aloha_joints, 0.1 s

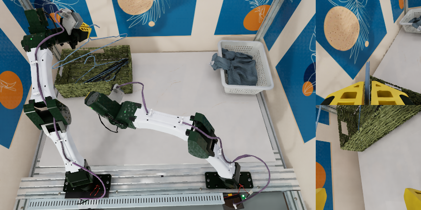R joints 70 126 118 -30 25 85, 278 235 229, 64 52 -56, -15 -63 -76, 80. L joints 12 119 135 -47 58 47, 523 271 400, 61 -74 -27, -79 -53 -32, 4. Camera -167 -5 971, 50 0 -87, -2 -100 -1
[0.204, 2.079, 2.356, -0.828, 1.021, 0.824, 0.05, 1.223, 2.195, 2.054, -0.518, 0.436, 1.481, 0.86]

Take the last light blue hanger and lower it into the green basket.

[0.236, 2.186, 2.408, -0.779, 1.043, 0.832, 0.00, 1.223, 2.195, 2.054, -0.518, 0.436, 1.481, 0.86]
